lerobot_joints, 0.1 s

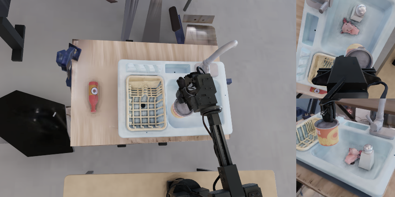R joints 8 0 7 -1 83 76, 300 38 135, 0 -2 -100, -92 -38 1, 7. Camera 141 255 759, 23 -17 -96, -1 -98 18
{"j1.pos": 8.0, "j2.pos": 0.2, "j3.pos": 6.5, "j4.pos": -1.2, "j5.pos": 82.8, "j6.pos": 75.9, "grip.pos": 14}

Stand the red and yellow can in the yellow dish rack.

{"j1.pos": 13.1, "j2.pos": 0.9, "j3.pos": 2.4, "j4.pos": -0.8, "j5.pos": 86.5, "j6.pos": 78.4, "grip.pos": 0}
